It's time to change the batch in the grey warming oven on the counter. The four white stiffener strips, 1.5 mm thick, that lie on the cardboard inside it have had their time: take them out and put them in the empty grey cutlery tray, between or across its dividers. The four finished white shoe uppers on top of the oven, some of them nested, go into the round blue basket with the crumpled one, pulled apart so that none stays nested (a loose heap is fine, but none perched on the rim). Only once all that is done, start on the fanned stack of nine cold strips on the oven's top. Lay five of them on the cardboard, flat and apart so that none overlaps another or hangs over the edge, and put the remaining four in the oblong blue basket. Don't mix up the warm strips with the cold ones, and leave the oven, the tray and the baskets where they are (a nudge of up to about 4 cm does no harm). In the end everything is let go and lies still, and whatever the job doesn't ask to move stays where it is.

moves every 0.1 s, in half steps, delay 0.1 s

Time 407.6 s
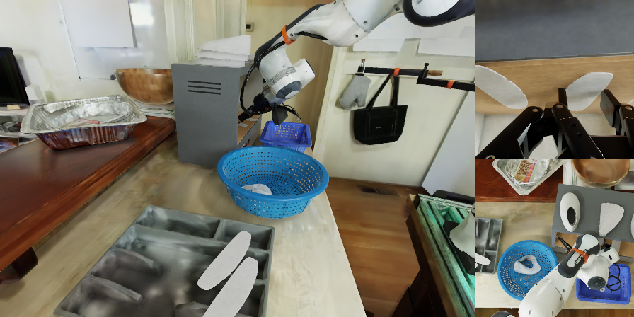C526 R502579486433567531458500409037e597479386

R503504501500500500493
R503504501500500500493
R503504501
R503504501
R503504501
R503504501
R503504501
R502504499
R502504499
R502504499
R502504499
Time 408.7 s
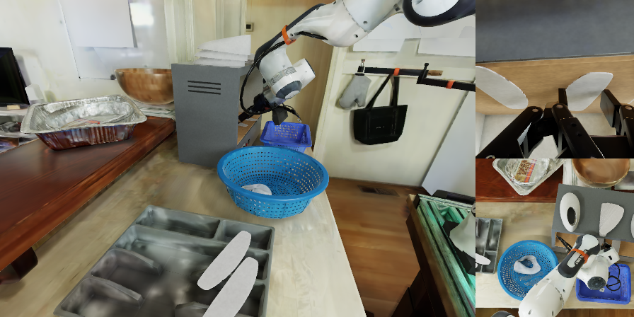C526 R502579486433567531457499410037e597479386

R502504499
R502504499
R516490496
R529476490499496498490
R575468471498488497490
R619460446497478495490
R655452421496466493490
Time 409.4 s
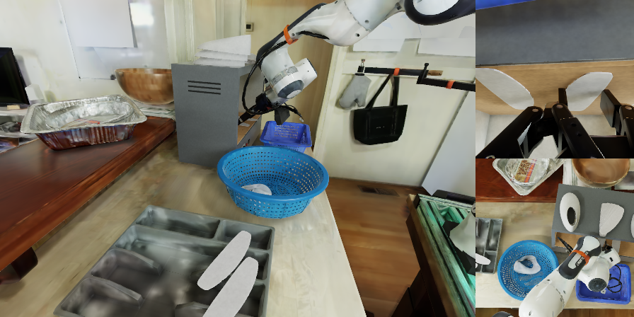C526 R506578486434568531458501409037e600477385

R678444401494460494490
R669436367493454495490
R651434336491450496490
R596438301494448497490
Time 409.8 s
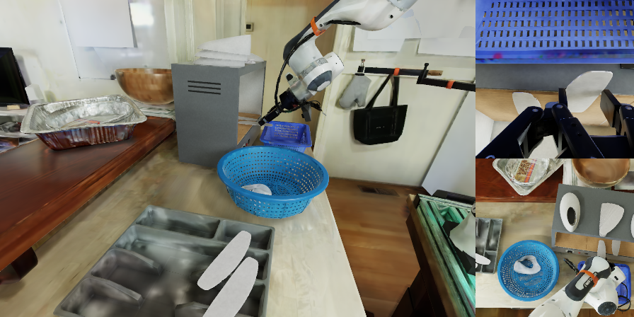C526 R529576479434572520473503404037e612464382

R548446277495448498490
R505454265497448499490
R479460266499450498490
R467464272499452498490
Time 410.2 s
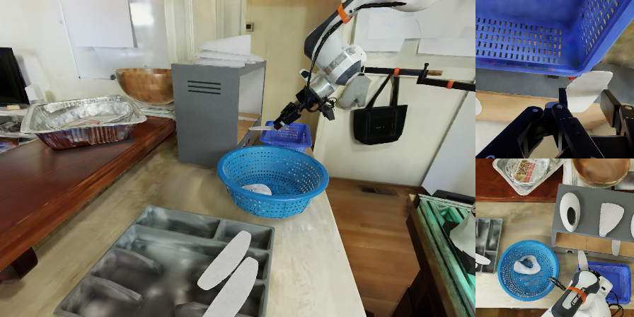C526 R536572453433574503496501400037e625454372

R466466282502454499490
R469468292503456498490
R473470299505456497490
R473470303505456497490
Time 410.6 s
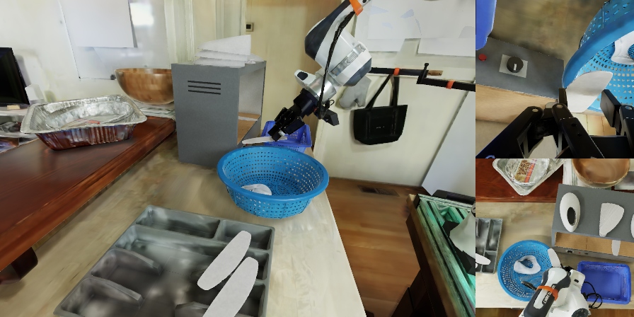C526 R528571422435575487519499402037e630450364

R474470308507458496490
R473470311507460496490
R474472312507462496490
R474472312504462495490
